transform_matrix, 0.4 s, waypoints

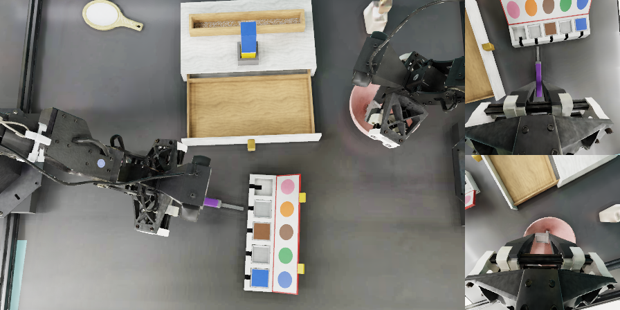R 106 -227 59, 13 30 -94, 92 -39 0, 31. L -56 99 32, -6 -41 -91, -99 16 0, 13. Camera -164 -9 804, 23 4 -97, 3 -100 -4
right matrix: 0.370 0.920 0.132 0.106 0.869 -0.393 0.302 -0.227 0.329 0.003 -0.944 0.059; gripper: 0.031
left matrix: -0.147 -0.987 -0.063 -0.056 -0.896 0.160 -0.414 0.099 0.419 -0.004 -0.908 0.032; gripper: 0.013

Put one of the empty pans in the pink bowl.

right matrix: 0.378 0.918 0.123 0.104 0.873 -0.397 0.282 -0.234 0.307 0.001 -0.952 0.052; gripper: 0.021
left matrix: -0.147 -0.987 -0.063 -0.056 -0.896 0.160 -0.414 0.099 0.418 -0.005 -0.908 0.032; gripper: 0.000
